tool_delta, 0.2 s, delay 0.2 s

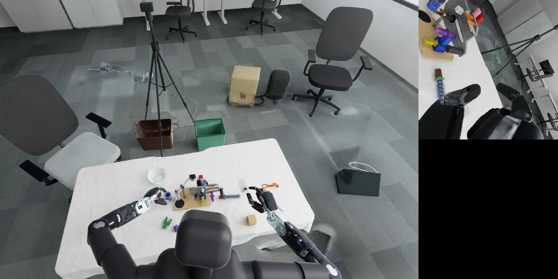R 194 947 440, -64 30 71, 25 -79 56, 24, tips 17 18 127, 21 72 146, 6 38 86, -11 34 83, -29 33 81. L -249 1125 494, 46 86 23, -43 -1 90, 40, tips -35 4 128, -35 74 145, -11 34 84, 6 36 82, 22 39 80. Camera 1186, 0 78 63, 100 0 0

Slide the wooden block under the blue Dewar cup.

R500500500500500500506t500500500i500500500 L496449503489501479460i500500500
